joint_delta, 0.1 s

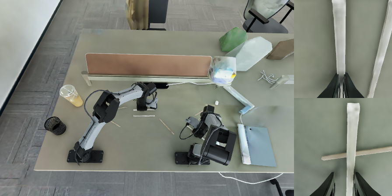R joints -20 75 30 -47 0 -67, 151 -365 13, -3 1 -100, 74 -67 -3, 28. L joints -45 136 108 -63 0 44, 321 -7 14, -1 1 -100, -100 -3 1, 8. Camera -180 -26 992, 52 -1 -86, 1 -100 2

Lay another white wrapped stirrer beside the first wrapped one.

R504517498527503504472 L500500500500500500512
